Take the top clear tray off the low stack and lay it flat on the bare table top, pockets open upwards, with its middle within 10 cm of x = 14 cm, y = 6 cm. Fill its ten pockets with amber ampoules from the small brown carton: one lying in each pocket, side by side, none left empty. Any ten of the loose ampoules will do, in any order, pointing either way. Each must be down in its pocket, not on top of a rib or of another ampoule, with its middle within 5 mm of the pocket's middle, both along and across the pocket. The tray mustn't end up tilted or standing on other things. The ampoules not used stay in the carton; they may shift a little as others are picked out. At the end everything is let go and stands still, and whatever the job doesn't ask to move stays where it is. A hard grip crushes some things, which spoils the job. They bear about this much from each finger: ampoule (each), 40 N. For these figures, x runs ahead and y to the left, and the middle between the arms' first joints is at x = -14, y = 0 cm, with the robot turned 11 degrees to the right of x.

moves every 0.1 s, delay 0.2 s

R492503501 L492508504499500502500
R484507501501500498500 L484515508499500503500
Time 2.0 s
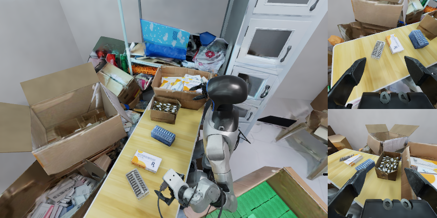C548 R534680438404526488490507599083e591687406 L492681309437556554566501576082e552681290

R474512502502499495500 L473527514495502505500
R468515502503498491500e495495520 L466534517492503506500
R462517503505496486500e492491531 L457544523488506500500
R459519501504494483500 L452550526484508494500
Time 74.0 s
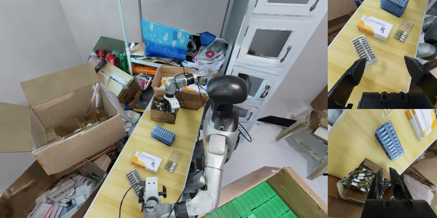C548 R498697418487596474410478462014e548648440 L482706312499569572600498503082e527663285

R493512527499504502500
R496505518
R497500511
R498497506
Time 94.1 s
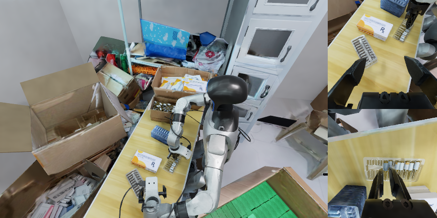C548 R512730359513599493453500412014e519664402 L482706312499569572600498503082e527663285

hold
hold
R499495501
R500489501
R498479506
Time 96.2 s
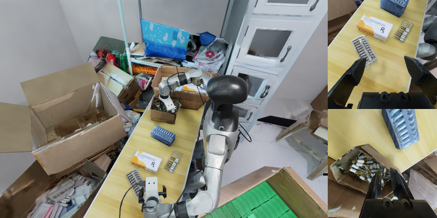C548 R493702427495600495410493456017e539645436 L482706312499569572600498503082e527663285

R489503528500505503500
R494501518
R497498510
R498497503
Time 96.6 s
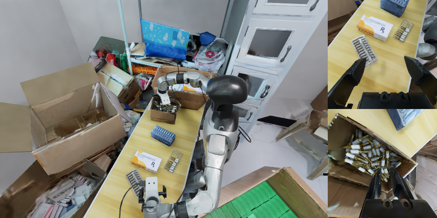C548 R489704439491599495406490467017e537647435 L482706312499569572600498503082e527663285

R498497501
R498497501
R498497501
R498497501
R498498501
R499498501
R499498501
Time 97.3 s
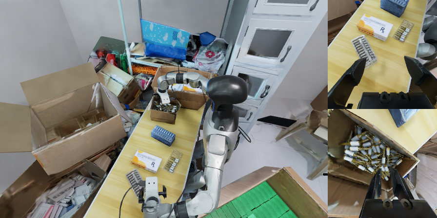C548 R489704440490599495406489468017e536648434 L482706312499569572600498503082e527663285

hold
hold
hold
hold
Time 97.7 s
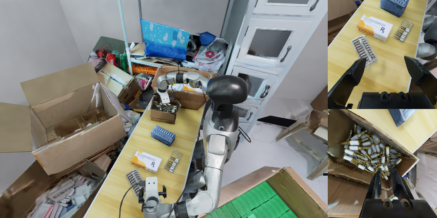C548 R489703440490599495406489468017e536648434 L482706312499569572600498503082e527663285

R501507500
R502515500
R503520500
R504522500500501498500
R504520501
R503519502
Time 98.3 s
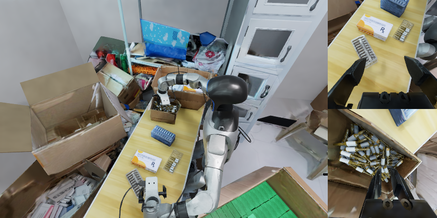C548 R489707440488599495406487469017e536649434 L482706312499569572600498503082e527663285

R504517502
R504515502
R504513502
R504512501
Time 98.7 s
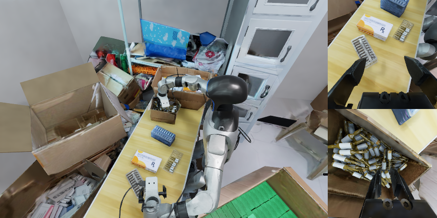C548 R489712440489599494406487470017e535652433 L482706312499569572600498503082e527663285

R504509502
R504506501
R504505501
R504505501
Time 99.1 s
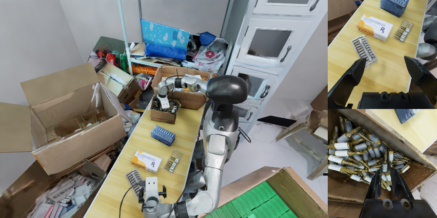C548 R489714440489599494406487470017e534653432 L482706312499569572600498503082e527663285

R504505501
R504505501
R503504500
R502502500
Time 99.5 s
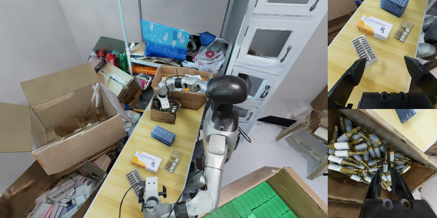C548 R489715440489599495405488470017e534654432 L482706312499569572600498503082e527663285

hold
hold
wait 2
R500500500500500500489
R500500500500500500489
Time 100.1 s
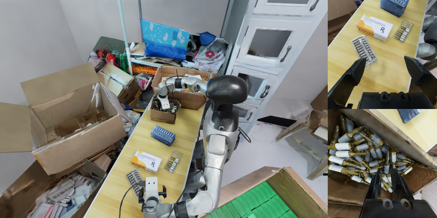C548 R490715440490599495405489469017e534654432 L482706312499569572600498503082e527663285

hold
hold
hold
hold
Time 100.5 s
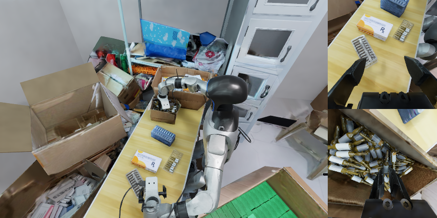C548 R490715440490599495406489469009e534654432 L482706312499569572600498503082e527663285

R500492500
R500485500
R499470499
R497458498499499502500
R501456479500490500500
R506459460500480498500
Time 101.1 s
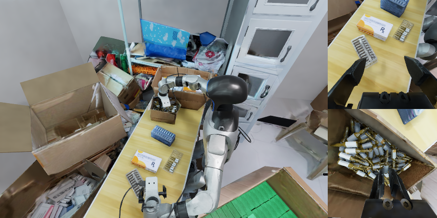C548 R491709441491600496406490469009e536650434 L482706312499569572600498503082e527663285

R512475438500473497500
R516488426500470497500
R518500421501472497500
R518505422502474497500
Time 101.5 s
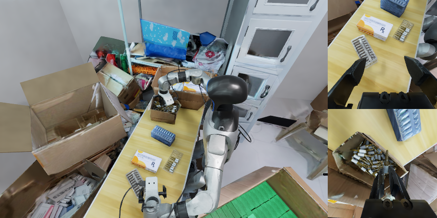C548 R493698428495600496415493448009e538643436 L482706312499569572600498503082e527663285

R518516424502477498500
R518522428502480498500
R516529434502484499500
R514534438502486500500
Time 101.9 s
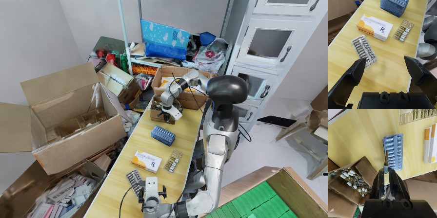C548 R500702400502600496435498424009e533644431 L482706312499569572600498503082e527663285

R512536445501490501500
R511536449501493501500
R507533459501497501500
R505531465
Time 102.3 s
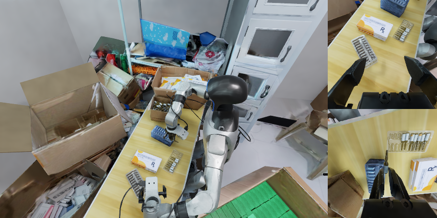C548 R506714377505600498451500413009e522653418 L482706312499569572600498503082e527663285

R502529478
R500528485
R498522493
R499517495
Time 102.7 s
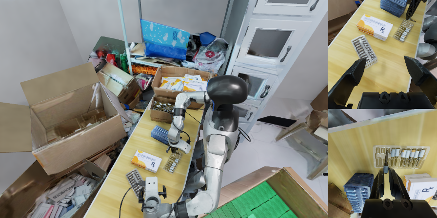C548 R509724366505600499453501412009e519661407 L482706312499569572600498503082e527663285

R500508497
R501503497
R501500495
R501499495
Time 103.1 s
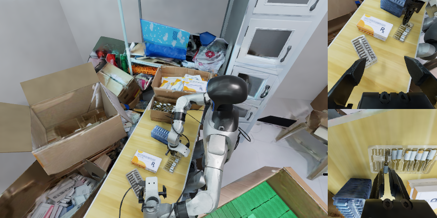C548 R508731365504600500450502413009e520665405 L482706312499569572600498503082e527663285

R501499496
R502499496
R502499496
R501499496
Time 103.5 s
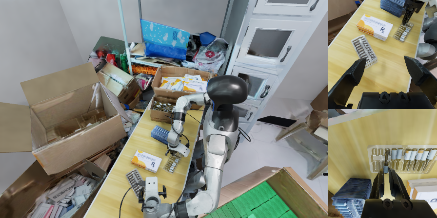C548 R508731365503600500451502413009e520665405 L482706312499569572600498503082e527663285

R500499498
hold
hold
hold
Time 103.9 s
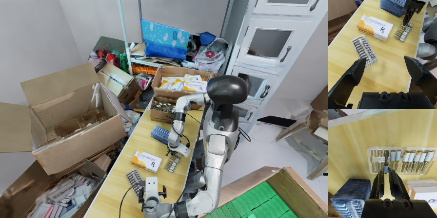C548 R508731364504600499452501412009e520665404 L482706312499569572600498503082e527663285

hold
R500500500500499500509
R500500500500499500509
R500500500500499500506
hold
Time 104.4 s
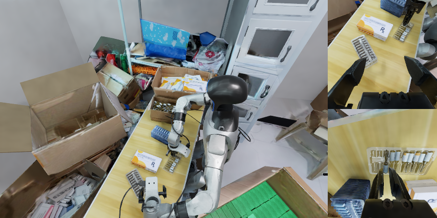C548 R508731364504600499452501412013e520665404 L482706312499569572600498503082e527663285

hold
hold
R500494501
R500489501
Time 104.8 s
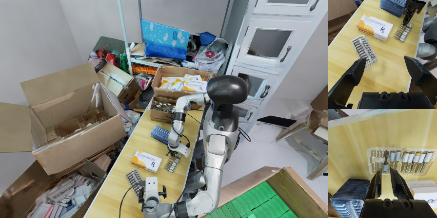C548 R508731364504600499453501412016e520665404 L482706312499569572600498503082e527663285

R498477506
R496469512500502500500
R493464527499504500500
R491463536499504500500
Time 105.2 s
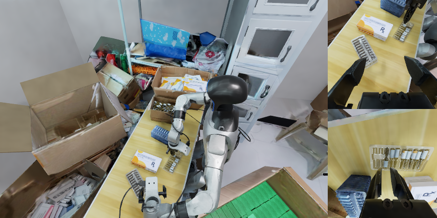C548 R507726366503600499453500412016e520662407 L482706312499569572600498503082e527663285

R489460547498506500500
R488459549497508500500
R486461554496512501500
R485463554496514502500
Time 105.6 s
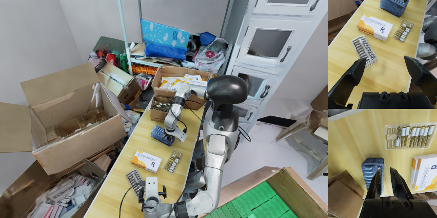C548 R503713382501600499445500416016e523653420 L482706312499569572600498503082e527663285

R482471558496517503500
R479477562496520504500
R478487563496523504500
R479494564495526504500
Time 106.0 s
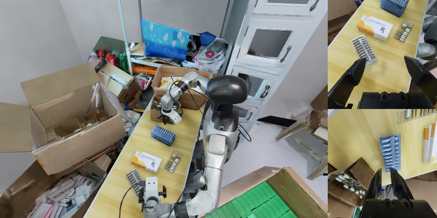C548 R497702404497600497430496429016e533645432 L482706312499569572600498503082e527663285

R481501556496522504500
R483503551497519504500
R487504538498511503500
R490504529498506502500
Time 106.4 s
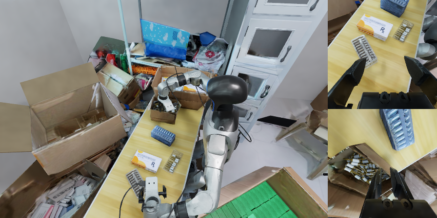C548 R491702425493600495413491451016e537645435 L482706312499569572600498503082e527663285

R494501517
R497499510
R499498505
R499498502
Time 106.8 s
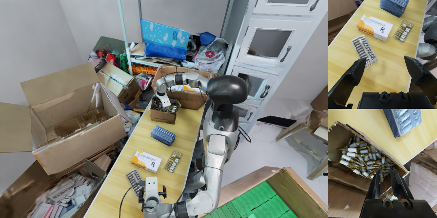C548 R488703433491599494411489457016e535647434 L482706312499569572600498503082e527663285

R499498502
R499499502
R499499502
hold
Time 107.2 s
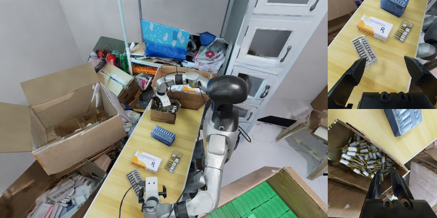C548 R488703434491599494410489457016e535647434 L482706312499569572600498503082e527663285

hold
hold
R500507500
R500514500
R501519501
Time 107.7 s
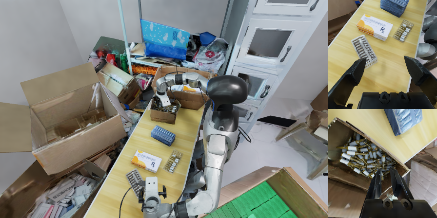C548 R488703434490599494410489458016e535648434 L482706312499569572600498503082e527663285

R502520502
R502519503
R502517503
R502514503
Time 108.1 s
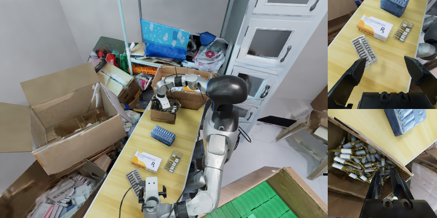C548 R487709433489599493410487458016e534650433 L482706312499569572600498503082e527663285

R503513503
R503511503
R503510503
R503507503
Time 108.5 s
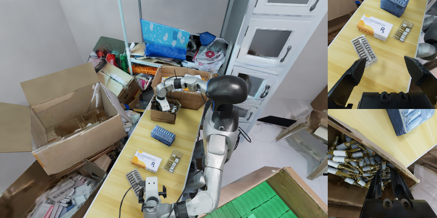C548 R487713433489599493410487458016e533652432 L482706312499569572600498503082e527663285

R504507502
R504504502
R503503502
R503503502
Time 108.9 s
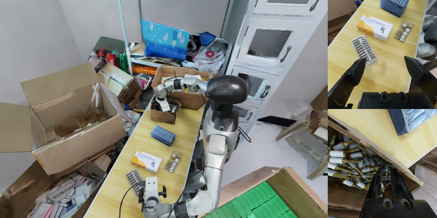C548 R487715433489599493410487458016e533653431 L482706312499569572600498503082e527663285

R503503502
R503502502
R502502501
hold
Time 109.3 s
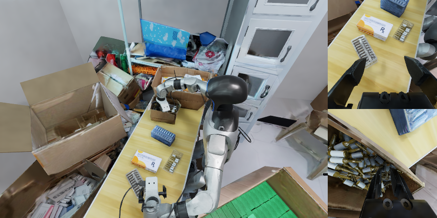C548 R487715434490599493410488458016e533653431 L482706312499569572600498503082e527663285

hold
hold
R500500500500499500490
R500500500500499500490
R500500500500500500495
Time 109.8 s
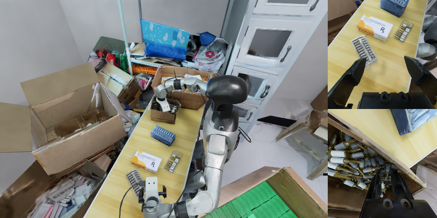C548 R488715434490599494410488458016e533654431 L482706312499569572600498503082e527663285

hold
hold
hold
hold
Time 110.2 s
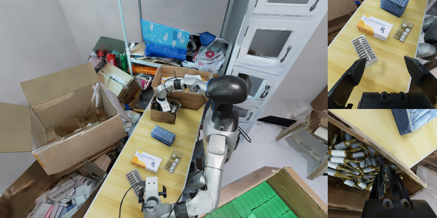C548 R488715434490599494410488457009e533653432 L482706312499569572600498503082e527663285

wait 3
R500493500
R500486501
R499473501
R497463502
R502456490499494501500
R507454479500489499500
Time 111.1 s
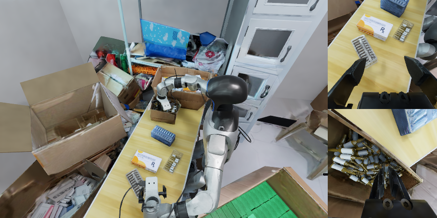C548 R489710435492600495411490456009e534651433 L482706312499569572600498503082e527663285

R515469456501482498500
R520486438501478497500
R524496429501477497500
R524497429501479498500
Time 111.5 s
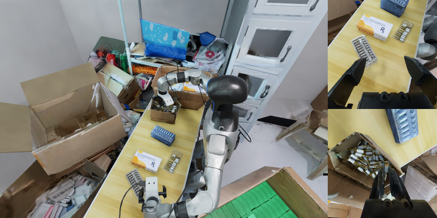C548 R492698427495600495417493444009e537643435 L482706312499569572600498503082e527663285

R525499432502482498500
R525501431502483498500
R524508434502485498500
R524515437502488499500
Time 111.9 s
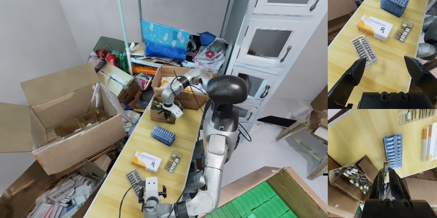C548 R501697401500600496435496424009e534642433 L482706312499569572600498503082e527663285

R520527445502491500500
R516536451501493501500
R511542462501495501500
R508544469501497502500
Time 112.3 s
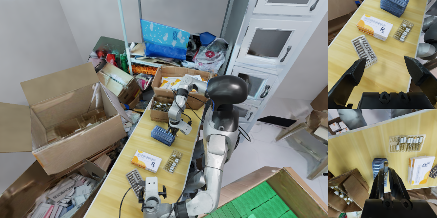C548 R510704378505600498449500414009e524647422 L482706312499569572600498503082e527663285

R503541478
R502538482
R499532489
R498528493
